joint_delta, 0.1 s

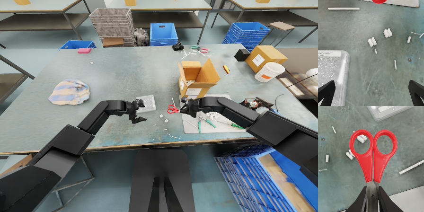R joints -28 41 55 -88 -38 36 35, 485 -128 110, 17 61 -78, 96 -27 -1, 15. L joints 15 -30 -28 83 25 -59 -34, 474 121 107, 14 -70 -70, -98 -19 -1, 95. Torso joints 0. Base. Camera 218 23 637, 50 0 -86, -1 -100 0

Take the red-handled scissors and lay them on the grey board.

R524541480471488474497485 L451492526537500545501501 B500500500
